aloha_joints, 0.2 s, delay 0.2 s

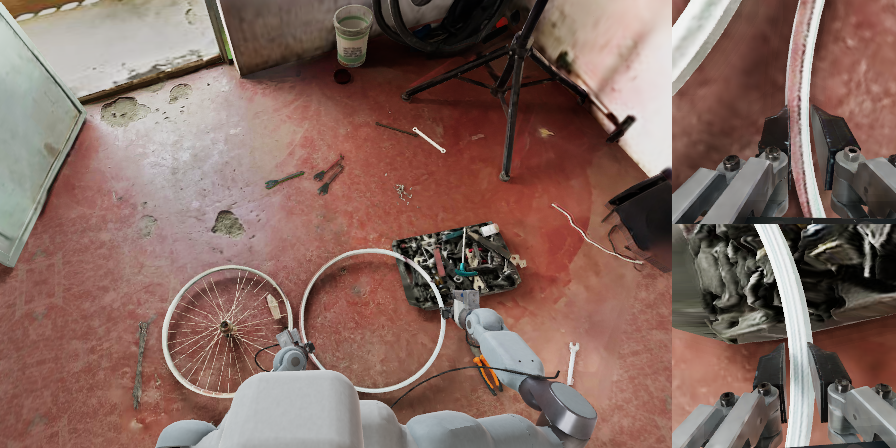R joints -48 28 -24 72 78 -24 -3, 427 -440 60, 40 15 -90, 4 -99 -15, 16. L joints 71 -74 8 -92 -76 18 -54, 310 59 16, 32 -10 -94, 40 -89 23, 14. Camera 52 -48 1488, 46 -1 -89, -2 -100 0
[1.238, -1.286, 0.142, -1.600, -1.324, 0.317, -0.949, 0.14, -0.832, 0.494, -0.423, 1.259, 1.360, -0.417, -0.048, 0.16]

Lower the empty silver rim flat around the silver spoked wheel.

[1.252, -1.277, 0.128, -1.728, -1.358, 0.359, -1.078, 0.00, -0.835, 0.427, -0.403, 1.341, 1.409, -0.458, -0.036, 0.00]
